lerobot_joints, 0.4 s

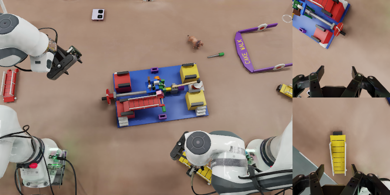R joints 83 -10 12 -159 14 137 29, -53 -207 98, -13 -21 -97, 82 -57 1, 73. L joints 91 69 -118 -157 61 113 72, 350 349 235, 15 -20 -97, -60 76 -25, 72. Camera -94 15 1027, 35 1 -94, 1 -100 -1
{"right_j1.pos": 82.7, "right_j2.pos": -10.1, "right_j3.pos": 11.8, "right_j4.pos": -159.0, "right_j5.pos": 14.3, "right_j6.pos": 136.8, "right_j7.pos": 28.7, "right_grip.pos": 86, "left_j1.pos": 90.9, "left_j2.pos": 68.6, "left_j3.pos": -118.0, "left_j4.pos": -157.1, "left_j5.pos": 60.9, "left_j6.pos": 113.3, "left_j7.pos": 71.8, "left_grip.pos": 85}

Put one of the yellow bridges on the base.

{"right_j1.pos": 83.6, "right_j2.pos": -6.2, "right_j3.pos": 12.2, "right_j4.pos": -160.8, "right_j5.pos": 15.5, "right_j6.pos": 143.1, "right_j7.pos": 28.5, "right_grip.pos": 86, "left_j1.pos": 97.1, "left_j2.pos": 69.6, "left_j3.pos": -118.8, "left_j4.pos": -157.9, "left_j5.pos": 59.8, "left_j6.pos": 112.1, "left_j7.pos": 65.5, "left_grip.pos": 84}
